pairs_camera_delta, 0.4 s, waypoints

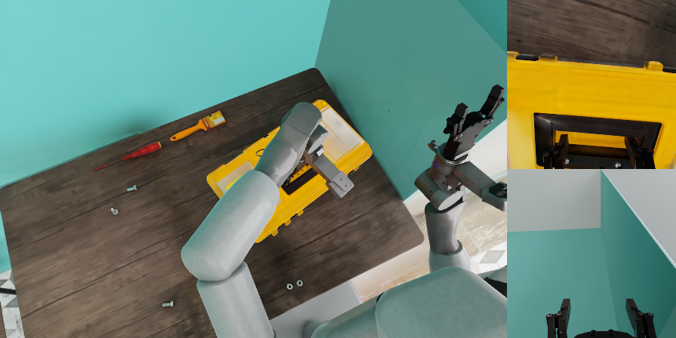R 386 -115 619, -14 -61 -78, 88 -43 18, 70. L 118 7 989, 3 36 93, -72 65 -23, 69. Camera 1118, 0 -39 -92

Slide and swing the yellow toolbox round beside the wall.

R: position x=+0 y=+0 z=+0 rotation rx=+0.0 ry=-0.1 rz=+0.0 | L: position x=-4 y=+4 z=+0 rotation rx=-0.2 ry=-7.2 rz=-16.6 grip=+1
